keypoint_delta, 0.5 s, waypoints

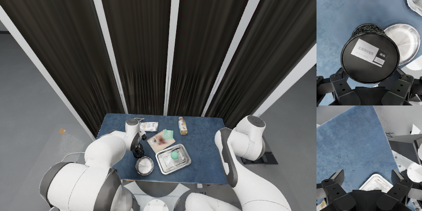R 414 804 324, 0 100 1, -47 1 -88, 85. L -162 1001 391, -6 99 -16, 74 -6 -67, 72. Camera 1133, 1 77 64, 100 -1 0

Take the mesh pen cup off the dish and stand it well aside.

R500500500500500500500500500 L461512573486501527534498457
